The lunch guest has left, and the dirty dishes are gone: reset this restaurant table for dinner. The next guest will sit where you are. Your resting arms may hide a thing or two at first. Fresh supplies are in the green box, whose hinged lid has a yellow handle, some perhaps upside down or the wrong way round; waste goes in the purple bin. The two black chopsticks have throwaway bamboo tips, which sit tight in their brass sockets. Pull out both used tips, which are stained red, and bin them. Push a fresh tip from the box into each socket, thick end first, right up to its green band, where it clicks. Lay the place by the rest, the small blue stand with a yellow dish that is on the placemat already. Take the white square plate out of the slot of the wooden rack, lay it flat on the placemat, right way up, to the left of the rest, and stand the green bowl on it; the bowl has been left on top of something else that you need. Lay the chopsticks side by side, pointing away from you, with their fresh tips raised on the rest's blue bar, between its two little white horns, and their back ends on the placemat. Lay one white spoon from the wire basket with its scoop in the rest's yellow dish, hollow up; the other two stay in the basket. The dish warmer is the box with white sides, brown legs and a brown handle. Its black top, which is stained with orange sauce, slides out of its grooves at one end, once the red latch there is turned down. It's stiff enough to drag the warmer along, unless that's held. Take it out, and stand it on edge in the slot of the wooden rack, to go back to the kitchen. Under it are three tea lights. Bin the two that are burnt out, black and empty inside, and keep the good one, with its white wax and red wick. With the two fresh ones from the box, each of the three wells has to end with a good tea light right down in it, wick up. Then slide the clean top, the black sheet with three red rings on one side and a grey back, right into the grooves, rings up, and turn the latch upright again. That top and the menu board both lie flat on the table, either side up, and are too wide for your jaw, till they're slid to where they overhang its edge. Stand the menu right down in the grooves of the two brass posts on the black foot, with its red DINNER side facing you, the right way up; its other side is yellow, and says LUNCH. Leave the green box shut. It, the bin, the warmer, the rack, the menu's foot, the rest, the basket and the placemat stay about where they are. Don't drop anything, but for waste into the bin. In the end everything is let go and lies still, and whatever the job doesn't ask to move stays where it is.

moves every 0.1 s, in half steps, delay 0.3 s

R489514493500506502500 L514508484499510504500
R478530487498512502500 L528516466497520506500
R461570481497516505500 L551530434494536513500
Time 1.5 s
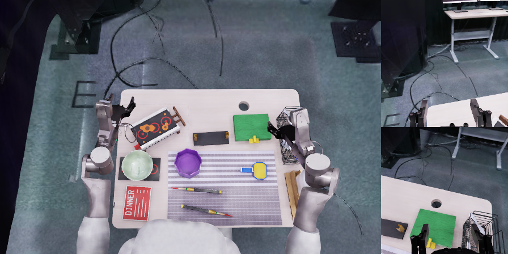C569 R578757351482556581597496524070e574751224 L437759375517525595599500483070e422754230

R457598478497516505500 L571540413492548517500
R456622476497514506500 L579548400491552521500
R462626477497514506500 L581550398489552524500
R471614480495512505500 L582550396487552524500
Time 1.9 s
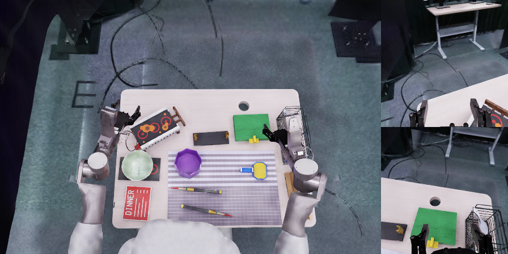C569 R573767349490556582599497515070e565752220 L447763364535530589592507461070e414752225

R475594483497508505500e485496478 L580548396487552524500
R484564490498506502500e508496483 L580546396487550524500
R488550489 L580546396487548526500
R491528495 L581544398487546526500
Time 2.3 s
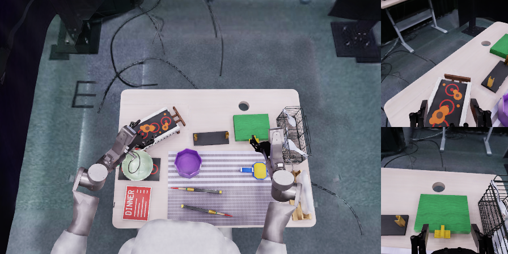C569 R568790346496556583600500505070e554753213 L466774341561546565566516426070e400746221

R495520497 L581542400487544526500
R498510498e522498495 L581542400487542526500
R498504498e527496494 L583540400487542526500
R499504496 L583540400485540526500
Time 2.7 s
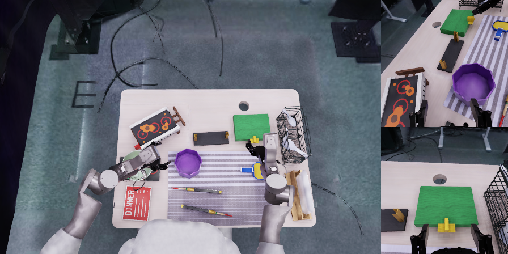C569 R567795345496557582600500505070e556752211 L482784320567564538536518408070e394743226

R497504496 L583538402485538526500
L587536401487538526500
L585538401488536528500
Re522496497 L575534413489530526500
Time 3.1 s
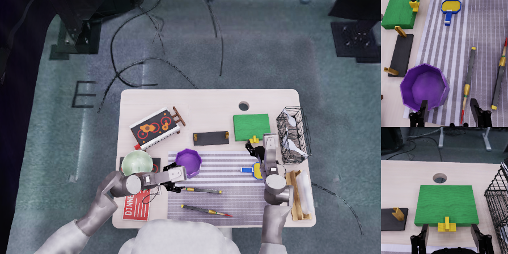C569 R567795345496557582600500505070e558752211 L495792302561578516510512401070e396743236

Re526496498 L566528424491526521500
L545522447494518515500
L531516463495512511500
L517510479497506506500
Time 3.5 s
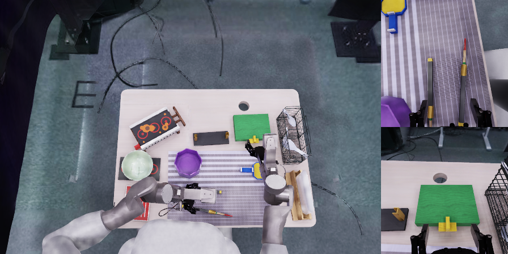C569 R567795345496557582600500505070e560752211 L510799284547588497488504401070e405746249

L512506486499504504500
L503504495
hold
hold
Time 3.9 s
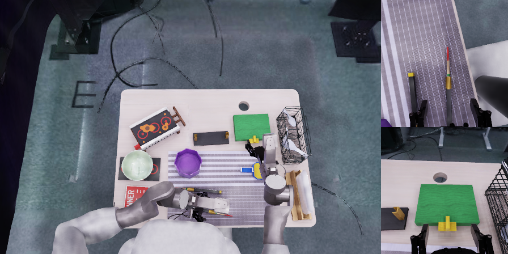C569 R567796345496557582600500505070e561751211 L515801279542591493482501402070e411747254

hold
hold
R501510504500502500487
R499520506500502500487
R495526509500500502477
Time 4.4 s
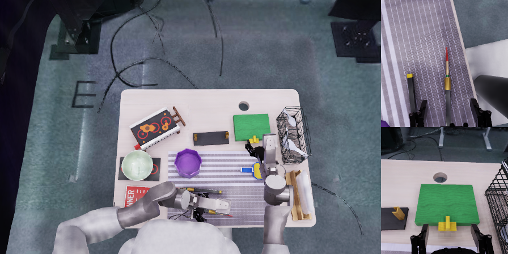C569 R567796345496557582600500505068e561751211 L515802279541591493482500402070e412747255

R495526511500500502483
R497528510500500500472
R495526511500500500479e510502515
R497526519500500500488e513502520
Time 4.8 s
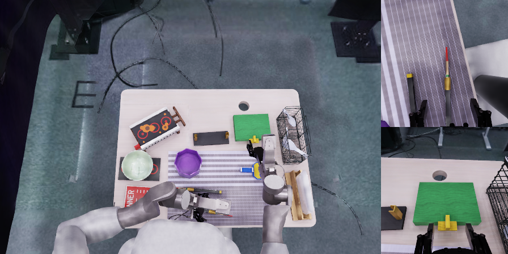C569 R567800346497557582600500504044e561752212 L515802279541591493482500402070e412747255

R497524525
R499516524
R500508518
R500500512
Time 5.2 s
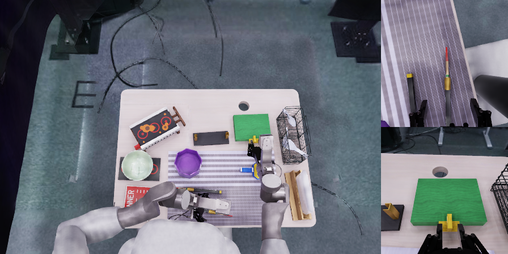C569 R566806349496557582600500504024e562752215 L515802279541591493482500402070e412747255

R501498506
R501498504500500500475
R500498502500500500475
R500498502500500500487
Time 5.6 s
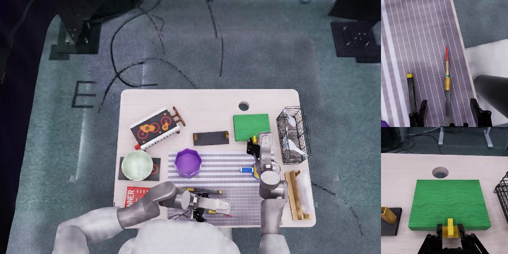C569 R566807351496557582600500504019e562753217 L515802279541591493482500402070e412747255

R500498502500500500493
R500498502500500500493
R500498502500500500493
hold
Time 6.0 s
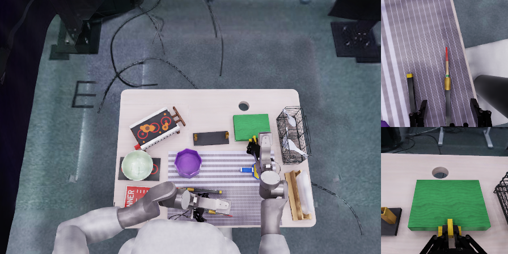C569 R566807351496557582600500504008e562753219 L515802279541591493482500402070e412747255

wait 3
R501488504490500499493
R501476506478500499493
R499464510469500498493
R500458512467500498493
R499456518467500498493
R499458522467498496493
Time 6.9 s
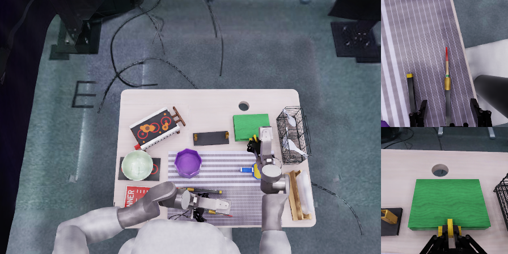C569 R566803351497572570600501504008e564753226 L515802279541591493482500402070e412747255

R499464522473498498493
R502474518480500499493
R500482514490500497493
R509490505487500494493e609448543
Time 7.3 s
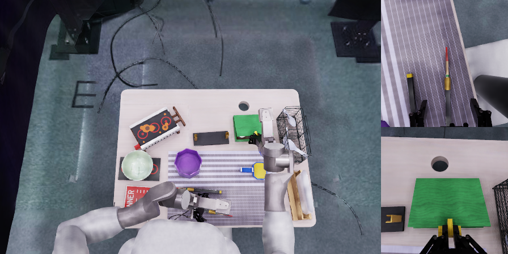C569 R566797353497584554600501504008e569752238 L515802279541591493482500402070e412747255

R512494500485500494493e585450543
R514496502491500495493e548468528
R513494506
R504498501
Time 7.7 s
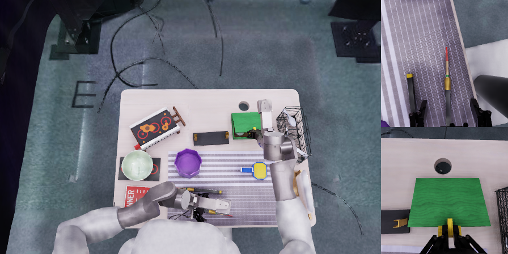C569 R564795355496588547600502504008e581746245 L515802279541591493482500402070e412747255

hold
R500500500500500500515
R500500500500500500515
R500500500500500498512
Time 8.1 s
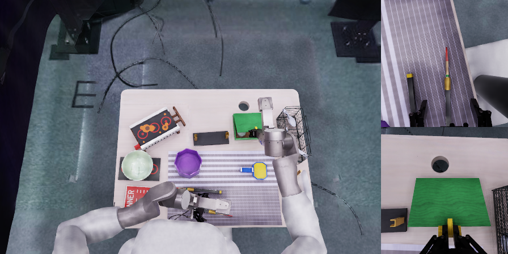C569 R566795356498588547600501504008e586743248 L515802279541591493482500402070e412747255

R502500500
hold
hold
hold
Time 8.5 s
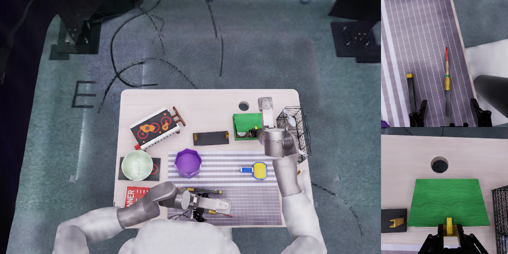C569 R566794356499588547600500504021e586744247 L515802279541591493482500402070e412747255

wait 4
R500492482502500502500
R501482464504500501500
R506504453508500501488
R505528451510500501488e550478437
R506550467506500499482e547474461
R505558491504498497489
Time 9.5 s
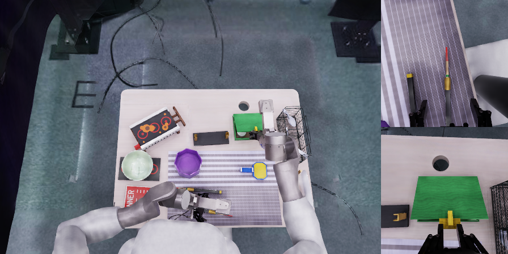C569 R565793350497585552600501503014e589743241 L515802279541591493482500402070e412747255

R502530518
R502500530
R500462546
R496448543
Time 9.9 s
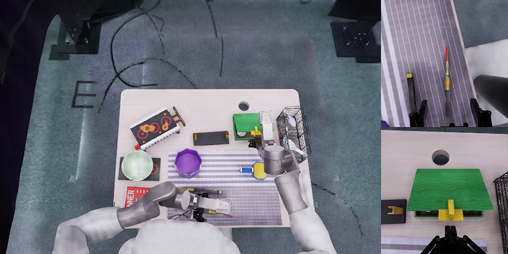C569 R566800350498584554600500504000e593741239 L515802279541591493482500402070e412747255

R497442549e503486550
R498444555e505480554
R502452558
R500456561
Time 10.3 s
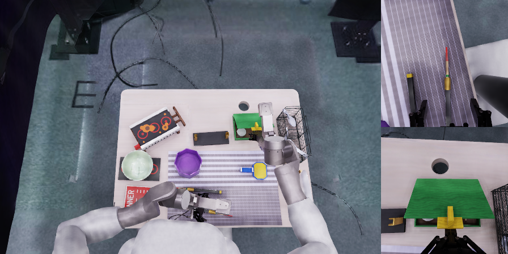C569 R565793357497584554600501504000e592740246 L515802279541591493482500402070e412747255

R497464563
R495468565e499468565
R495478567e501462564
R503482568
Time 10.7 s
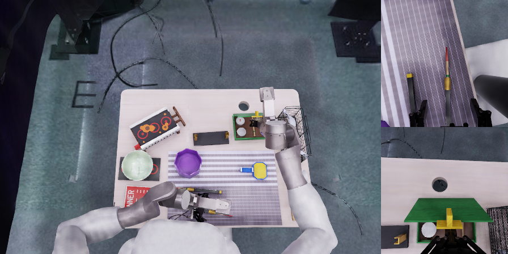C569 R565784370497584554600501504000e591735258 L515802279541591493482500402070e412747255

R502490558
R496494547
R496498531e500474530
R497496523e505476522
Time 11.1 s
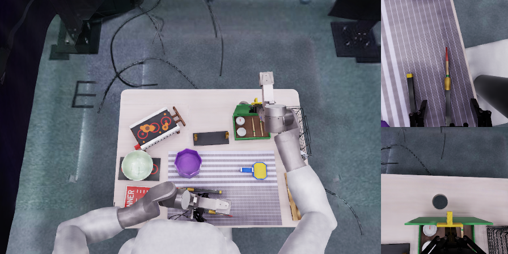C569 R565782381498584554600500504000e590730268 L515802279541591493482500402070e412747255

R506496511
R507498505
R503510479500500500514
R504520459500500500508
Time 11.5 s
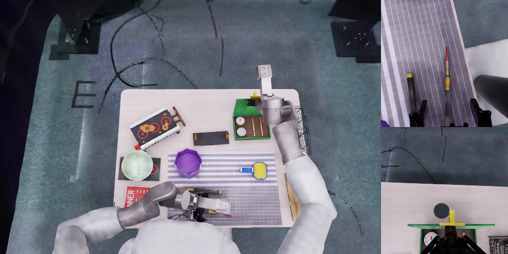C569 R564782385498584554600500504000e589728271 L515802279541591493482500402070e412747255

R505542423498500500518
R510554396498502500512
R509560388498500500521
R508556394498500500514e547500417
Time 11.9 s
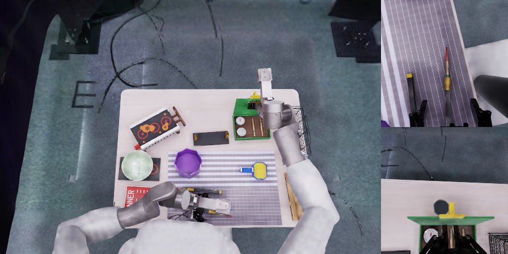C569 R564784378498583555600500504011e593729265 L515802279541591493482500402070e412747255

R507542420498500500515e536492440
R506532443498500498509
R503520463498500500505
R504514473
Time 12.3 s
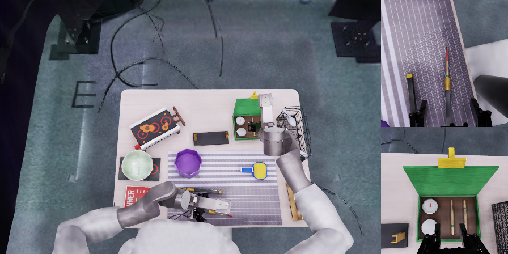C569 R565794359498583555600500504034e600732251 L515802279541591493482500402070e412747255

R504506487
R501504494
hold
hold
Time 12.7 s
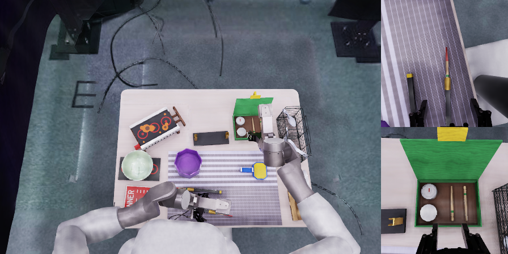C569 R566797354498584554600500504039e602731247 L515802279541591493482500402070e412747255

L500510500500500500486
L500520500500500500486
L500528498500500500476
L500530498500500500484
L500532498498500500472
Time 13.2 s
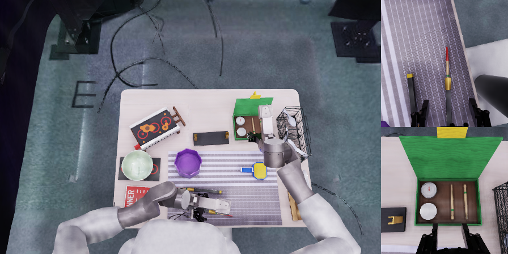C569 R566797353498584554600500504039e602731246 L515804279541591493481501402055e412747254

L500532498498500498479
L498534498498500498488
L497536496
L498530498
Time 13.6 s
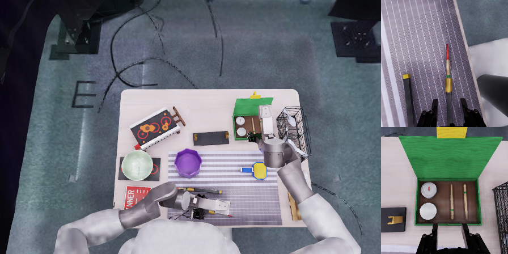C569 R566797353498584554600500504039e602731246 L515809279542591493481501402026e412748252

L502520498
L502508498
hold
L500500498500500500475
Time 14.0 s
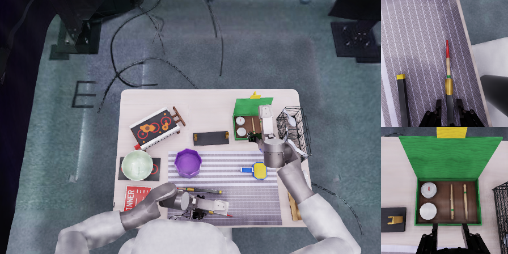C569 R566797353498584554600500504039e602731246 L514815279542591492481500402024e413749250

L500500498500500500475
L502500498500500500487
L502500498500500500490
L502500498500500500490
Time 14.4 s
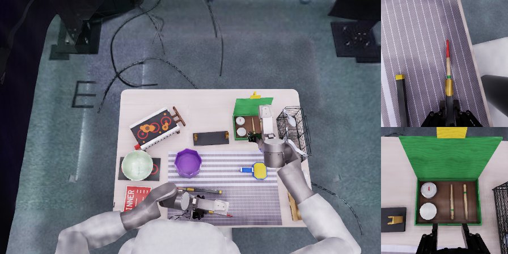C569 R566797353498584554600500504039e602731246 L514815279541591492481500402011e413749250

L500500498500500500490
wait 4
R481494493496492503496 L500478500
R462488487493484507500 L500458500
R425474480490472516500 L487434534513510492490
R399464474487462522500 L471424567526520486490
R387456469487456524500 L453432599536526483490
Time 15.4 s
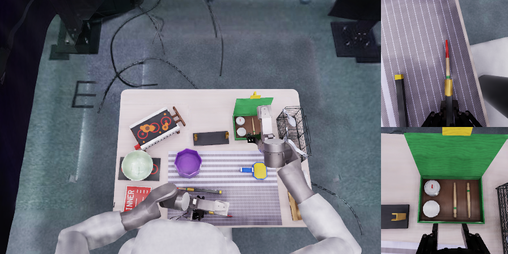C569 R562796352492585552599503509036e603730247 L514811278541591492481500402011e411748251

R387456471487456524500 L447444610542532482490
R387456471489456526500 L440452619546530484490
R387456471492456527500e499472551 L442452617548530485490
R387458469494456529500e493474553 L440452617549528487490
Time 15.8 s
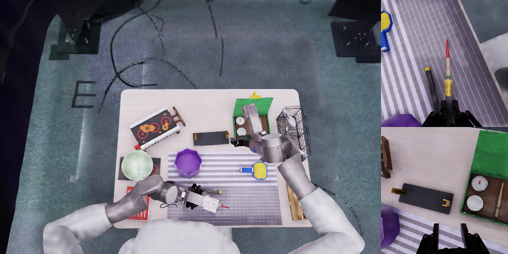C569 R539789344463586535590524537036e604727252 L508798295552585503464526410011e400741255

R391460473496458529500 L436454620549526489490
R404466477495464525500 L438454620552524493490
R414472480497470523500 L438454618552522495490
R440480488500480516500 L448458602544518496490
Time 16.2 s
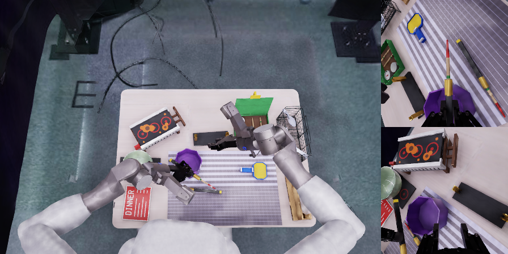C569 R512780335434574512563546562036e602723262 L496787320565573521450562440011e388731257

R460488491499486510500 L452466589538514497490
R475492495499492506500 L466474563528510498490
R484494498500494502500 L474484544518504500490
R490498499e502486512 L486488528510502499490
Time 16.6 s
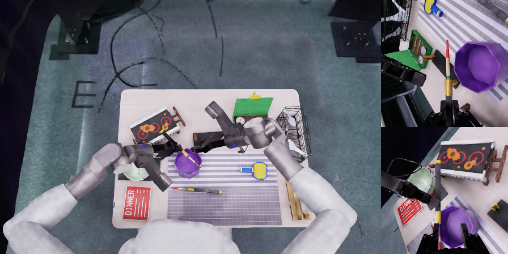C569 R502776332426567501549553569036e599722267 L488780337571563531446577466011e384727258

R496500503e503486510 L489492520506502499490
R505502503 L494494513
R503500504 L495496507
L497496505
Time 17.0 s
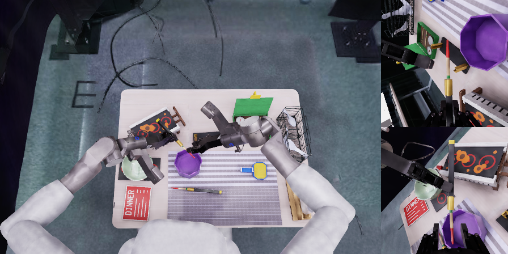C569 R499775332425566499546554570036e598721269 L485778342572560535445580475011e384725259

L499496504
L499496504
L499496504
L499496504
L499496504
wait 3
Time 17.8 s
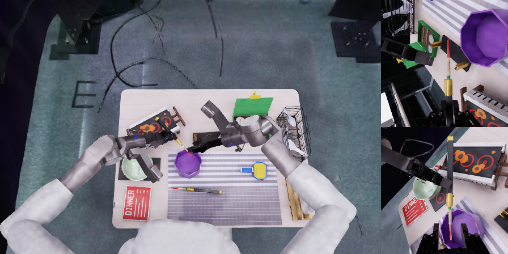C569 R500775332425566500547554570036e598721269 L484777343572560535445580475011e384725259

hold
R488514500500502502492
R474526500500502502492
R467534494498500502487
R469532494498500500491
R479526497498500500495
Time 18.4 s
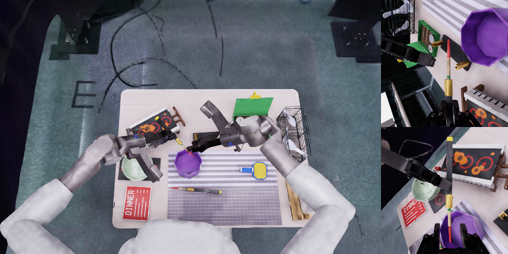C569 R497777333425566501547554570029e597722270 L484777343572560535445580476011e384725259

R485518496
R496510499
R499506496
R500504498500500500479
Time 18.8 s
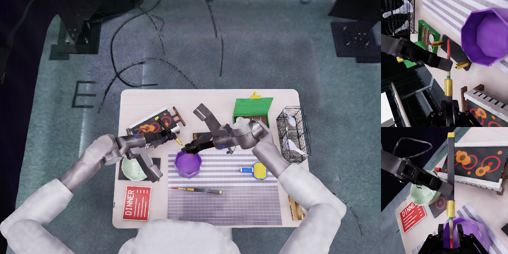C569 R492782332424565500547554570021e593725271 L484777343572560535445580476011e384725259

R500502498500500500479
R500502498500500500490
R502502498500500500496
R500502498500500500496
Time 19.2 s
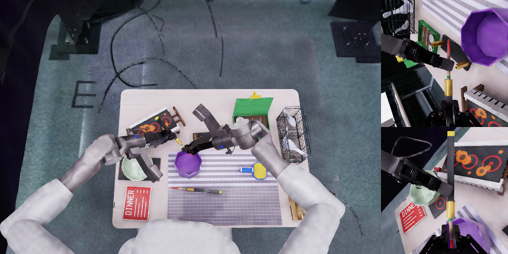C569 R492782332424565500547555570005e593725271 L484777343572560535445580476011e384725259

R500502498500500500496
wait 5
R511504490
R520508481
R525512476
R527512474
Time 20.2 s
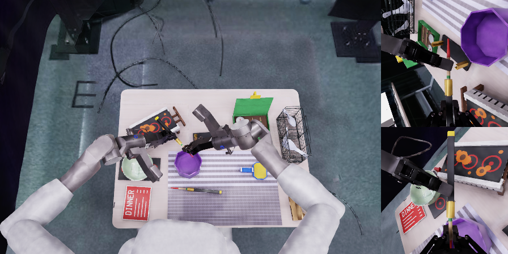C569 R493782332424565500547554570005e594725270 L484777343572560535445580476011e384725259

R522508481
R516506488
R507502495
R504500499
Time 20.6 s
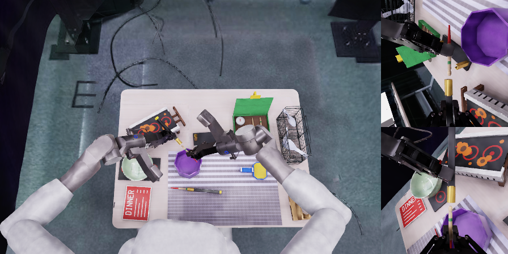C569 R497785327424565500547554570005e597725267 L484777343572560535446580475011e384725259

hold
hold
hold
hold
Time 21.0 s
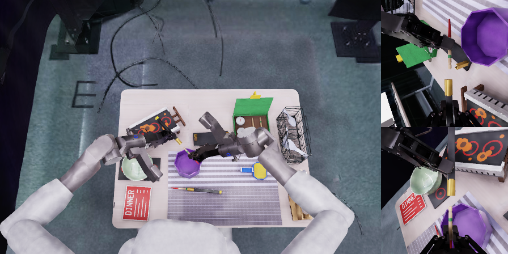C569 R498785326424565500547555570005e599724265 L484777343572560535446580475011e384725259

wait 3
R498504500514500500495
R496506501526500500495
R492516489540500498495
R490522487554502497495
R487526478557500492495
R484528474555500490495
R487542478537500493495
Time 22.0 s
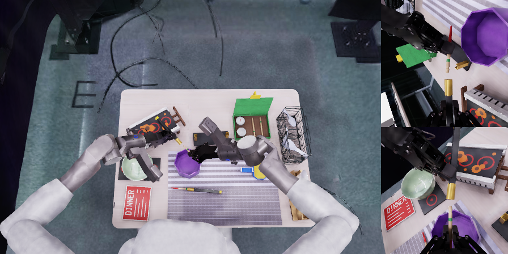C569 R497787329426562526549524584005e602725259 L484777343572560535446580475011e384725259

R491562477518500496495e484530474
R496558488506500497495e481528482
R495542491
R498524498
